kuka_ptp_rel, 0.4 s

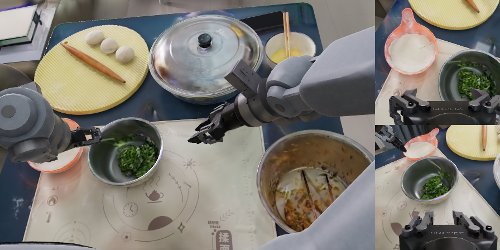R joints -115 -49 44 112 96 3 -23, 420 -111 182, 18 66 -73, 90 -41 -15, 34. L joints 143 42 -96 -130 -160 -19 -80, 389 164 182, 37 15 -92, 38 -93 0, 101. Camera -7 -197 856, 55 13 -82, 4 -99 -13

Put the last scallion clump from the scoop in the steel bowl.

END
